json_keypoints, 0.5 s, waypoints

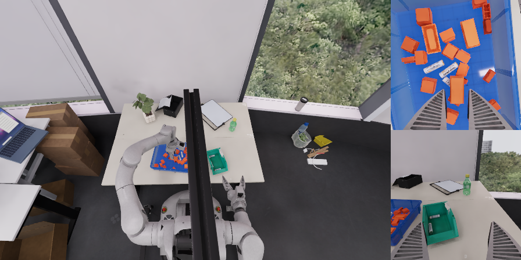R 356 -267 191, 93 -2 -37, -2 -100 0, 119. L 577 141 71, -1 0 -100, -97 24 1, 42. Camera -92 4 1378, 57 -2 -82, -1 -100 2
{"right": {"points": [244.8, -265.0, 235.0, 357.7, -197.5, 190.7, 355.0, -336.8, 190.8]}, "left": {"points": [578.1, 141.9, 190.7, 547.3, 148.9, 70.9, 607.1, 134.0, 70.5]}}

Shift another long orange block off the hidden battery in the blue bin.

{"right": {"points": [244.8, -265.0, 235.0, 357.7, -197.6, 190.7, 355.0, -336.7, 190.8]}, "left": {"points": [577.7, 142.4, 157.7, 546.8, 148.5, 38.0, 605.9, 134.7, 37.4]}}
